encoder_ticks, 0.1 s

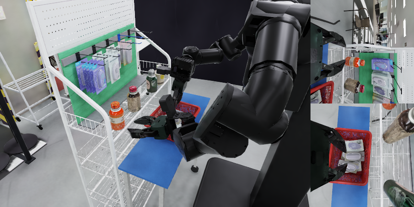R joints -25 -18 54 -96 -117 38 -89, 342 1 16, 11 6 -99, 3 -100 -5, 57. L joints -2 72 -68 -110 50 -34 47, 416 315 87, 96 0 -29, 0 -100 0, 54. Camera 50 872 618, 36 -76 -54, -91 -42 0
1759,1841,2665,956,712,2482,1033,57,2025,2864,1275,793,2621,1661,2581,54

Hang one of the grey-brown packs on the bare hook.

1757,1842,2665,957,713,2482,1035,56,2025,2864,1275,793,2621,1661,2581,55
